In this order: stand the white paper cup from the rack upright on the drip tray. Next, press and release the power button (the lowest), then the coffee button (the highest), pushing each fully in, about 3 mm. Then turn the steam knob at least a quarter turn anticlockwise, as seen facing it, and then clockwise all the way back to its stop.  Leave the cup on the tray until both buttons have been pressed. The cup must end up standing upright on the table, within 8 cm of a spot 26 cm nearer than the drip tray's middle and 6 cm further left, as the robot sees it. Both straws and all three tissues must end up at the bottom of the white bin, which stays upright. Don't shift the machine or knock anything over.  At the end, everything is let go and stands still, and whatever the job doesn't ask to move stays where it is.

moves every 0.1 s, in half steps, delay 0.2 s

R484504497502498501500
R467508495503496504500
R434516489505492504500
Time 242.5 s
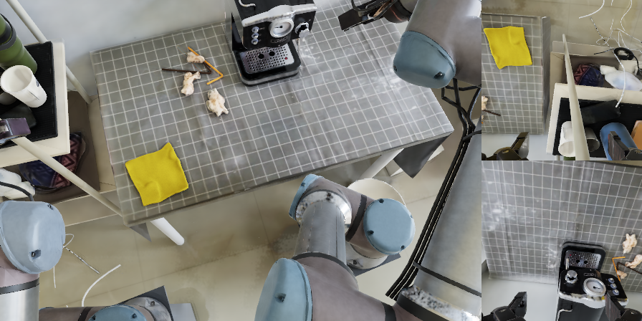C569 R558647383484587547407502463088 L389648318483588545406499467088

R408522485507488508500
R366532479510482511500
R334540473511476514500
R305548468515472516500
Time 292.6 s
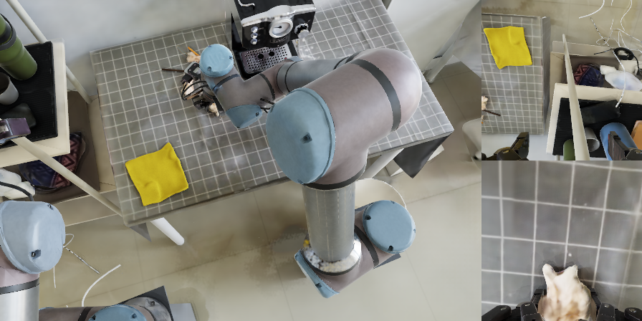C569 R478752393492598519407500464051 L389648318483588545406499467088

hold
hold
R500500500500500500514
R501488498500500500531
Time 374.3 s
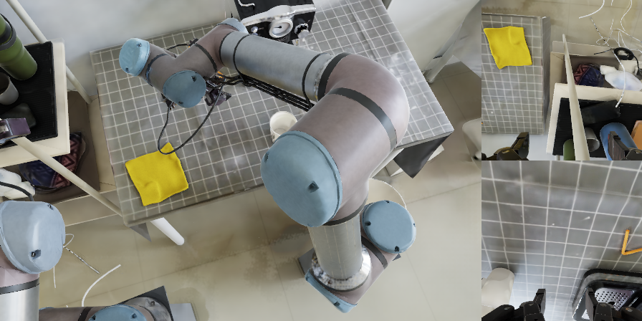C569 R487722388556579524461500592049 L389648318483588545406499467088

R408568596507498486500
R432554574505500489500
R456536546503500493500
R474522527
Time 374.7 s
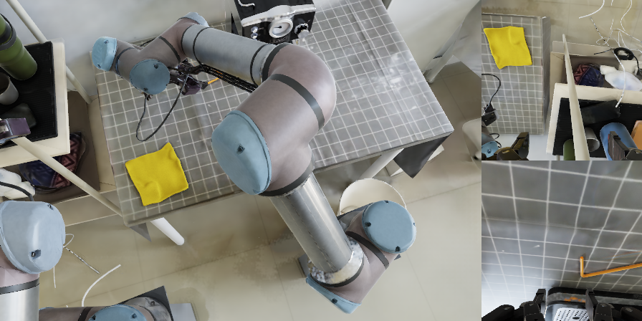C569 R469732405563573527460500592049 L389648318483588545406499467088

R485512513
R492508507
R496504503
R497504501
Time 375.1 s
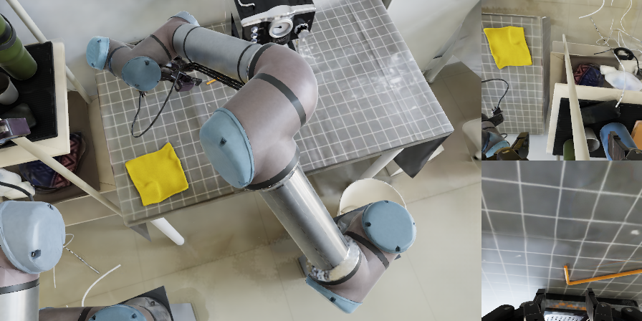C569 R465735409565571528460500592049 L389648318483588545406499467088

hold
hold
hold
hold
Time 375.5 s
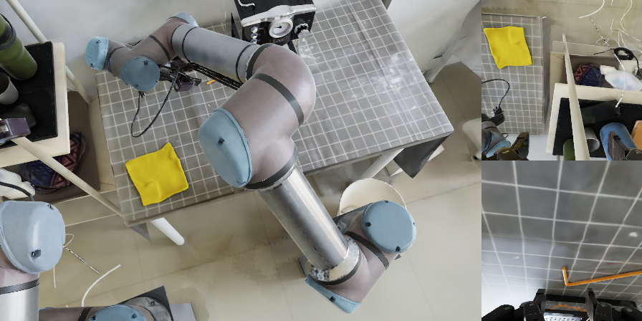C569 R464736409565571528460500592049 L389648318483588545406499467088

hold
R511506505500496500479
R520512509500494500479
R542528520500488500479
R562540529500484500490
R565554531500484500491
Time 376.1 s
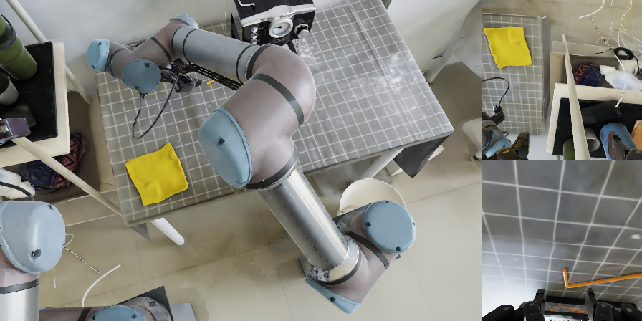C569 R465737410565571529459500591043 L389648318483588545406499467088

R565562531500486500500
R552560525500490500500
R541556521500494500500
R528544515
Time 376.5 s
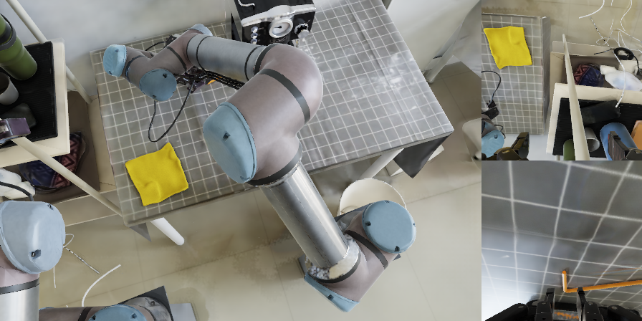C569 R472743413563571533453500588028 L389648318483588545406499467088

R519536511
R513524506
R507514503
R505508503
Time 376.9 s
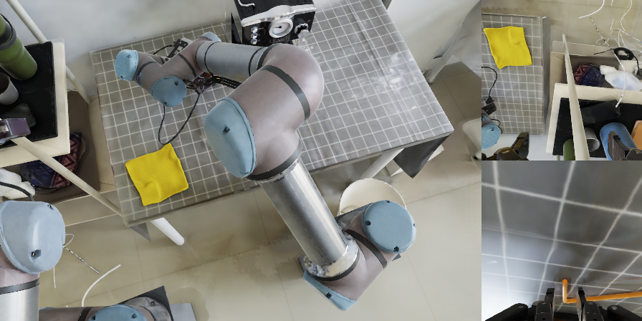C569 R476749415562571534452500588028 L389648318483588545406499467088

R504504502
R504504502
hold
hold
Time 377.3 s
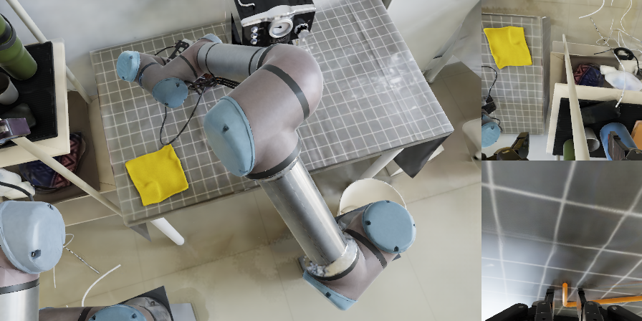C569 R477750415562571534452500587028 L389648318483588545406499467088

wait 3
R501502498500500500473
R501502498500500500473
R501502498500500500473
hold
R500496496499500502485
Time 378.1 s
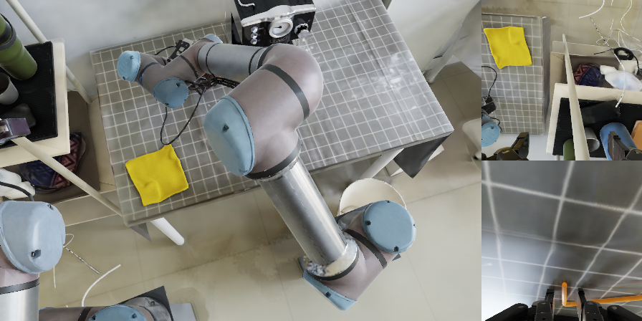C569 R477750416562571534451500587028 L389648318483588545406499467088

R498490495
R496484494
R494480495
R485454491
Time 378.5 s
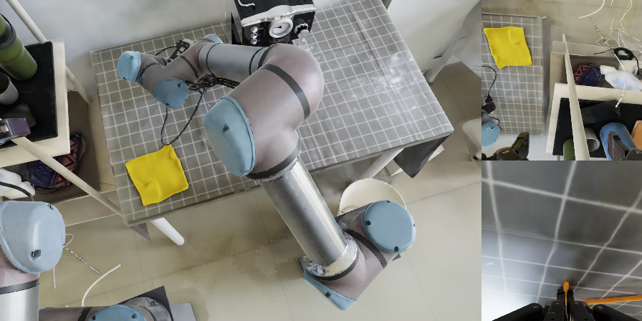C569 R477750415562571534451500587004 L389648318483588545406499467088

R476430486
R464404483
R457384478
R460394481
